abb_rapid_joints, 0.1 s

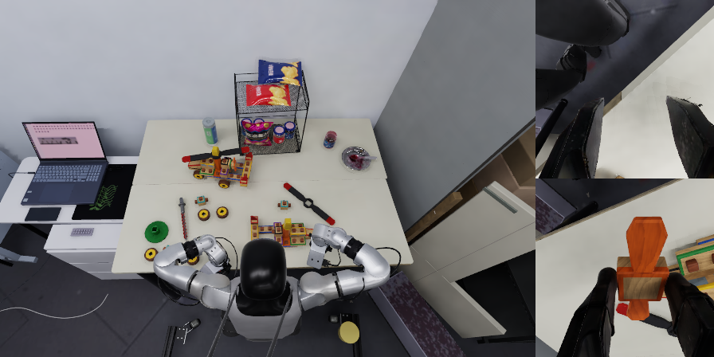R joints -78 -97 70 -38 -1 -21 82, 185 -201 137, 5 -13 -99, 35 93 -11, 31. L joints -55 75 -62 -34 46 -71 -60, 139 161 36, 0 0 -100, 70 71 0, 44. Camera -157 8 1169, 53 -2 -85, -1 -100 2
T_ROB_R: MoveAbsJ [-78.5,-97.3,70.2,-37.6,-1.1,-20.9,81.6], vmax, fine, tool0;
T_ROB_R: g_MoveTo 30.7;
T_ROB_L: MoveAbsJ [-55.1,74.8,-62.1,-34.5,45.7,-70.5,-60.0], vmax, fine, tool0;
T_ROB_L: g_MoveTo 44.4;

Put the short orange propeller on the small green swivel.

T_ROB_R: MoveAbsJ [-80.3,-96.1,68.5,-40.9,-1.0,-27.6,81.3], vmax, fine, tool0;
T_ROB_R: g_MoveTo 0.0;
T_ROB_L: g_MoveTo 45.5;
